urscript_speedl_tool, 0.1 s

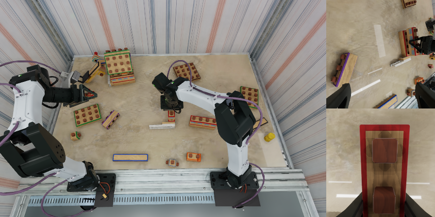R 32 780 453, -1 96 26, 100 1 2, 31. L -307 628 410, 66 67 34, 74 -65 -14, 69. Camera 845, -1 87 49, 100 1 0

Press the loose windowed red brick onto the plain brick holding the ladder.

speedl(in_tool([-0.002, 0.001, 0.003, 0.00, 0.00, 0.00]), a=5) # right
rq_move(255) # right
speedl(in_tool([0.000, 0.000, 0.000, 0.00, 0.00, 0.00]), a=5) # left
rq_move(59) # left
